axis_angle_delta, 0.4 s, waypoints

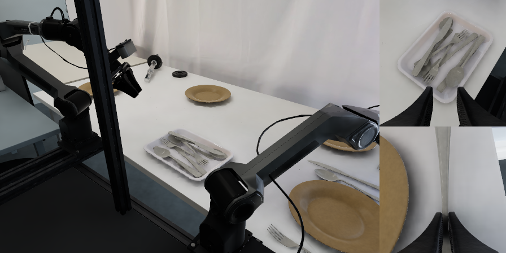R 607 -505 32, 63 5 -78, -2 -100 -8, 6. L 114 128 219, 39 -56 -74, -82 -57 0, 25. Camera -320 -487 510, 65 58 -49, 67 -74 0

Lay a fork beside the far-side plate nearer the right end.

right position: 0.0 0.6 -1.0; rotation: 0.41 0.67 0.62 0.9; gripper: 2.0
left position: 0.0 0.0 0.0; rotation: 0.46 0.06 -0.88 0.1; gripper: 2.5
